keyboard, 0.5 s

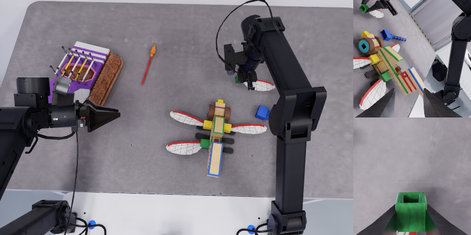R 221 771 478, -7 100 1, 0 -1 100, 24. L -150 585 261, 95 26 16, 30 -73 -61, 25. Camera 824, 0 92 39, 100 0 0

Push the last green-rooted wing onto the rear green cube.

R> a14 r7 s16 i2 q8 l3 x15 L> x7
